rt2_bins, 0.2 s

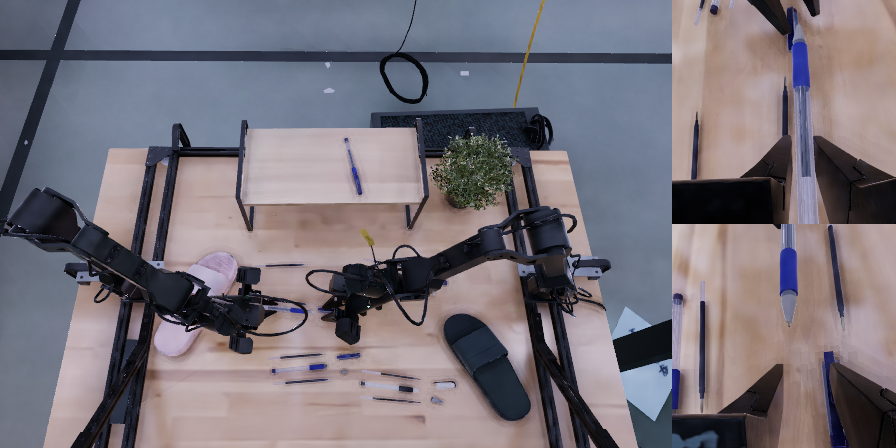R -58 32 30, -14 73 -67, 94 -11 -32, 23. L -52 151 46, 19 -71 -68, -93 10 -36, 9. Camera -300 20 1051, 41 -1 -91, 0 -100 1

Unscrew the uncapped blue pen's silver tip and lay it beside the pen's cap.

0 126 131 128 128 135 127 178 127 128 128 127 123 128 255
